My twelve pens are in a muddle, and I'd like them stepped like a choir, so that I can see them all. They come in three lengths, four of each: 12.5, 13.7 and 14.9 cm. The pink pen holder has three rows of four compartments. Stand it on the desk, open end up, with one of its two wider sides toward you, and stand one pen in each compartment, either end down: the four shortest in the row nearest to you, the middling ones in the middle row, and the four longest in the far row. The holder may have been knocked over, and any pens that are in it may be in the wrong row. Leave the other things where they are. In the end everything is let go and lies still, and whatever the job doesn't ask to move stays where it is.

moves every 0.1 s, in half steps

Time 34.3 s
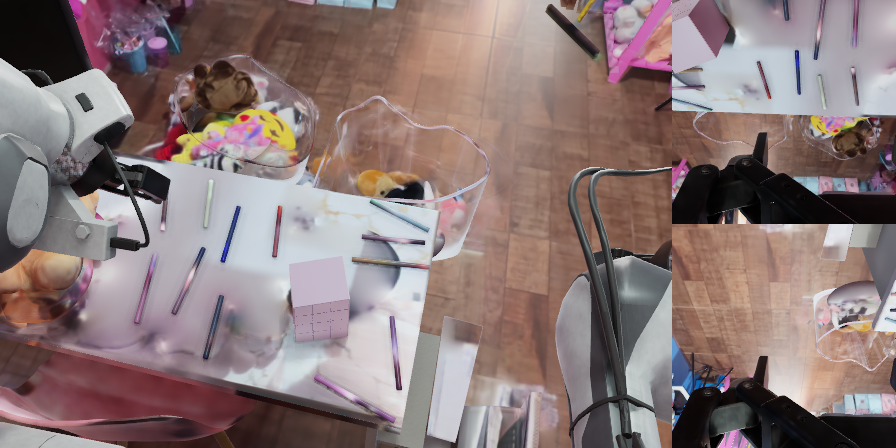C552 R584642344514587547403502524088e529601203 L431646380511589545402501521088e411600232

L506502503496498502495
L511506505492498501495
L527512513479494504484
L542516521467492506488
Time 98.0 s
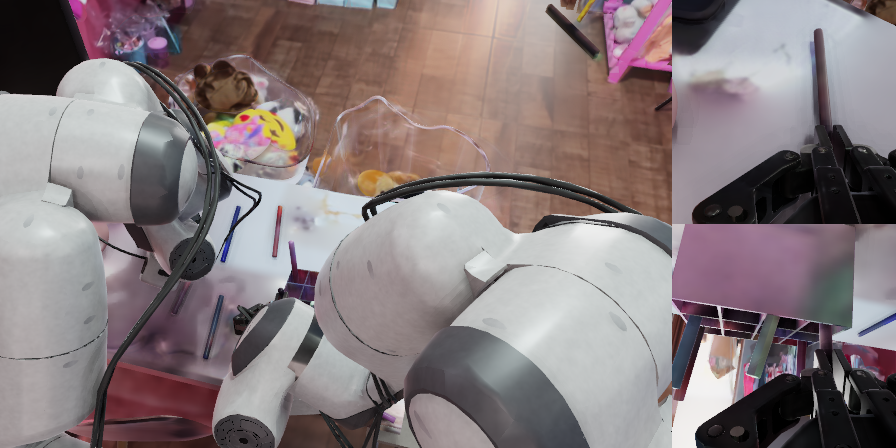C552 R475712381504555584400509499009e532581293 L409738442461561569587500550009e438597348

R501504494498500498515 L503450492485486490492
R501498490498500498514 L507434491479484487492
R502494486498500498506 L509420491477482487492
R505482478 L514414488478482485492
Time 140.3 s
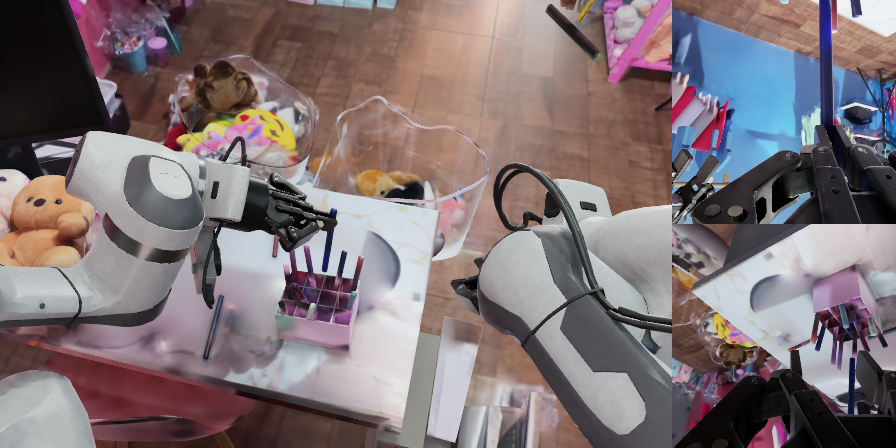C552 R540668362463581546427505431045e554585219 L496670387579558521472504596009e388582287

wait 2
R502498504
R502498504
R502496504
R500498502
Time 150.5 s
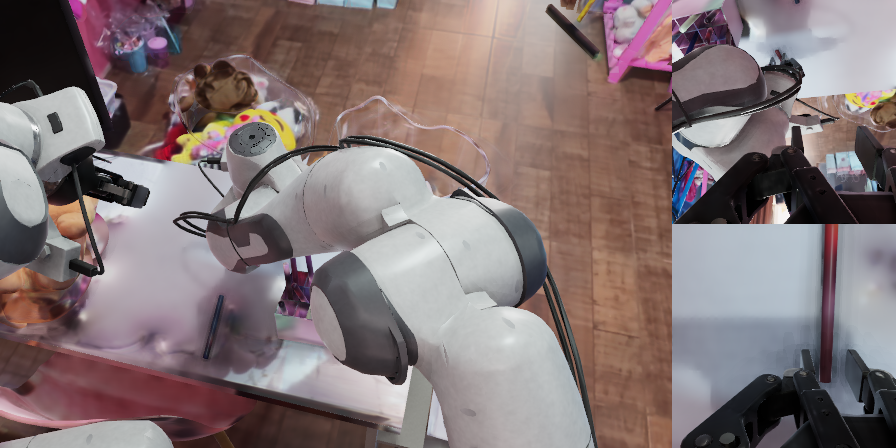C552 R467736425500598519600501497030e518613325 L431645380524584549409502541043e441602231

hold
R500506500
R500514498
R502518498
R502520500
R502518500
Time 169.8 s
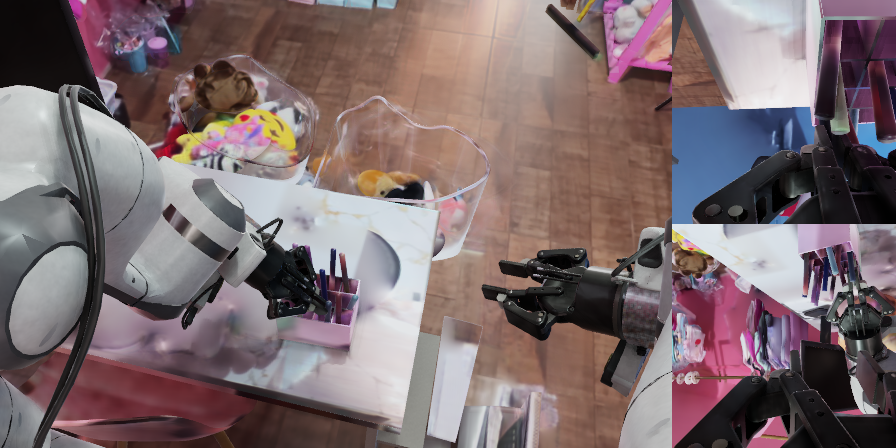C552 R548667361430549552440498420045e528577246 L493711375566574486525496597009e432575307

L495512509506498503492
L495510507506498503515
L495508507505498505515
L491504507505500505515
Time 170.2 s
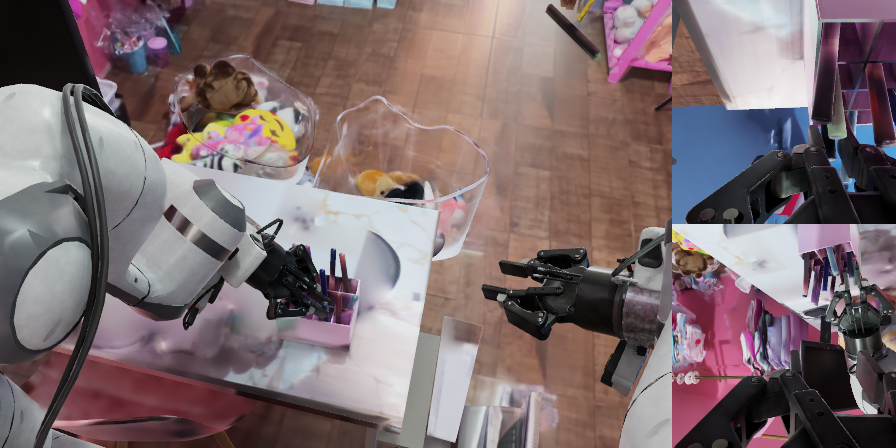C552 R548667361430548552440498420045e528577246 L493712376566574487525495597021e432575308

L487498507503500504506
L481478506
L473460507
L461430505502500504509
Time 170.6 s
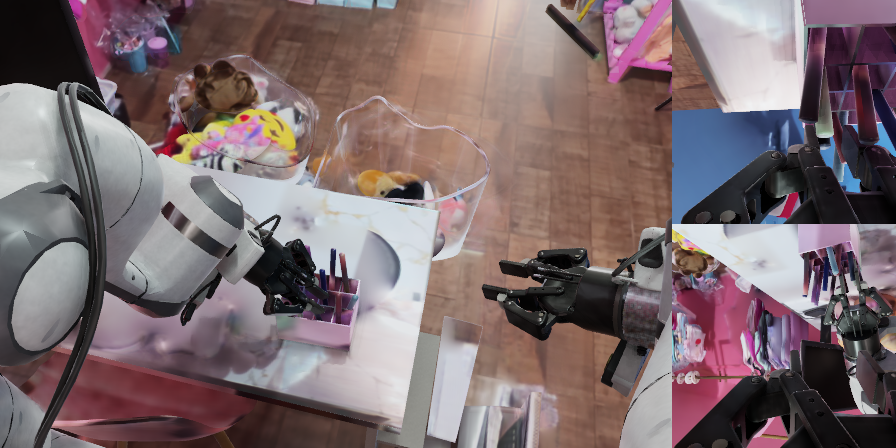C552 R548666361430548552440498420045e528577246 L491710378566574488525494597025e431575306

L453402502500500504509
L435380502500498502522
L419370502500498502515
L399374504498498504523
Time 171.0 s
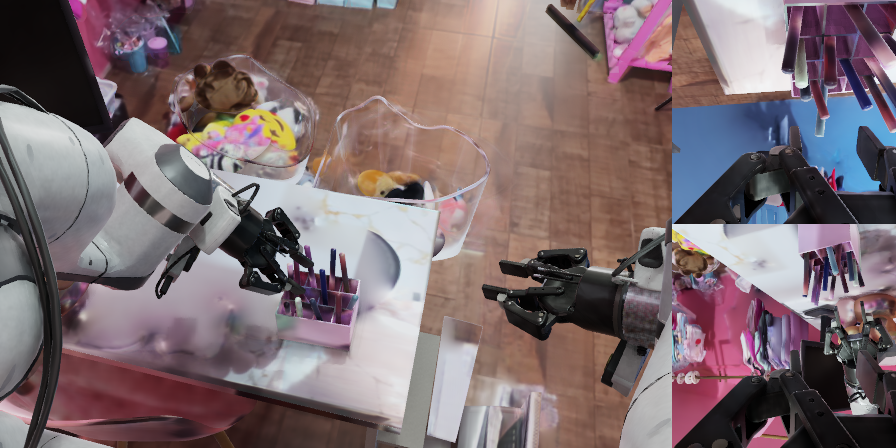C552 R548666361430548552440498420045e528577246 L486697381566574488526492596045e427573297

L385382504498498504513
L387396505497498506512
L393410503495498505506
L420432498495498507500
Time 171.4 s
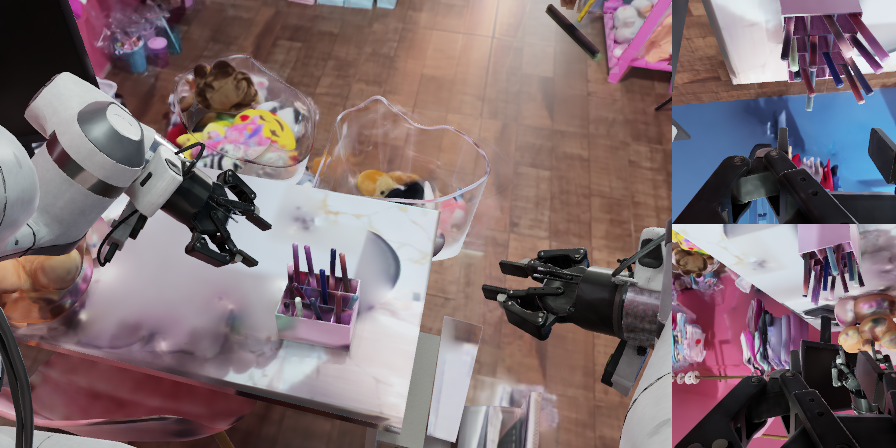C552 R548667361430548552440498420045e528577246 L469679384567574490525491596061e423573286

L442450495493498507500
L465472490493498507500
L479486487493500507500
L484496486493500507500
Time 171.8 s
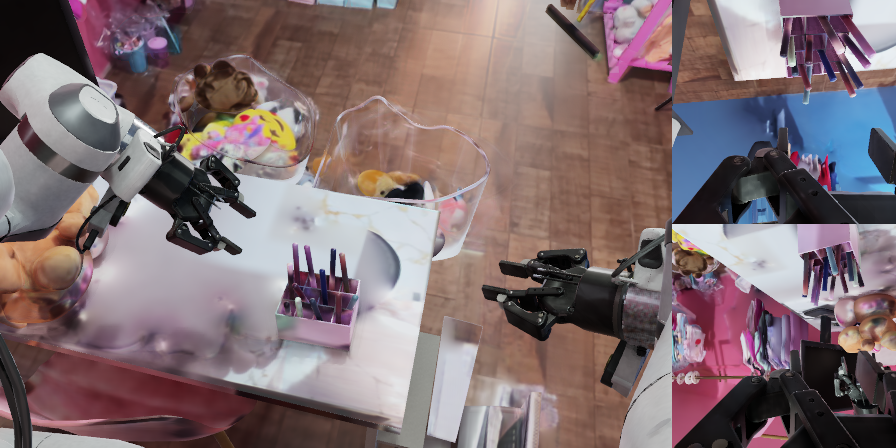C552 R548667361430548552440498420045e528577246 L465675385567574490525491596061e423574283

L484498486493500507500
L484498486493498507500
L484498486495498507500
L487498490495498505500
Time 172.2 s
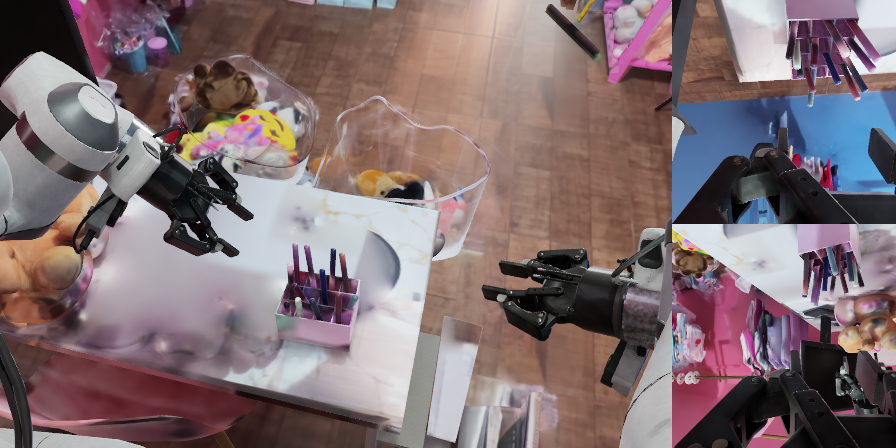C552 R548667361430548552440498420045e528577246 L464675384566574488525493597061e423574283

L491496493
L497498496
hold
hold
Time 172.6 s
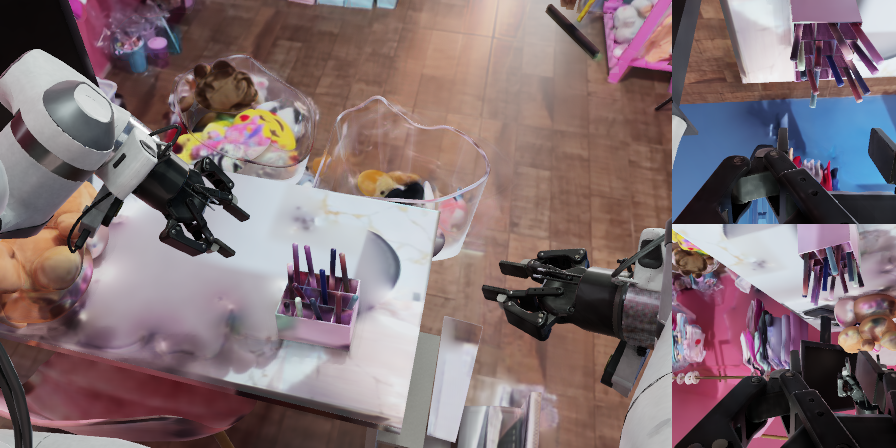C552 R548667361430548552440498420045e528577246 L463674383565575488524494597061e423574282

hold
hold
hold
hold
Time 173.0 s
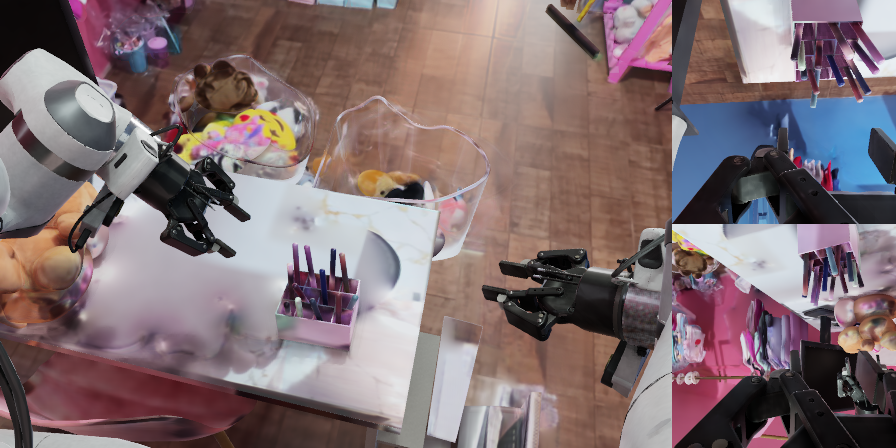C552 R548667361430549552440498420045e528577246 L463674383565575488525494597061e423574282

hold
hold
hold
hold
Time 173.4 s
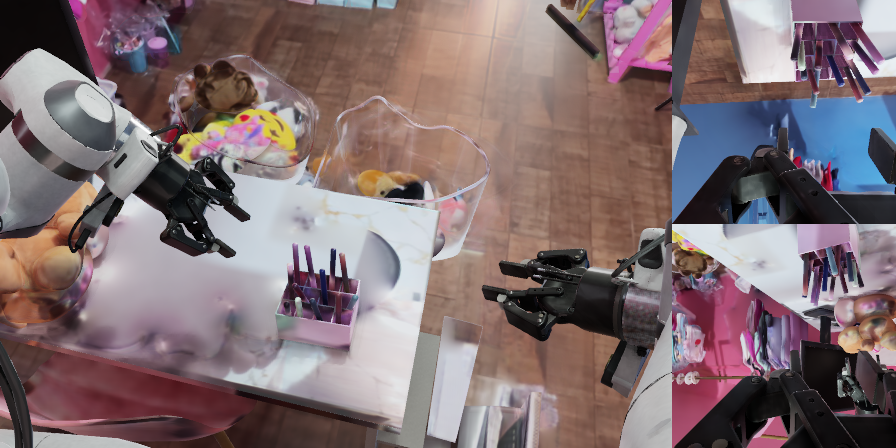C552 R548667361430549552440498420045e528577246 L463674383565575488525494597061e423574282

hold
hold
hold
hold
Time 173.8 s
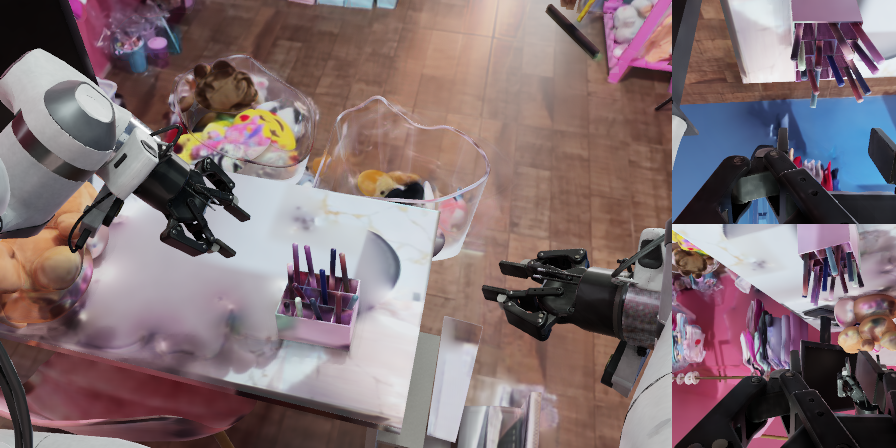C552 R548667361430549552440498420045e528577246 L463674383565575488525494597061e423574282

done
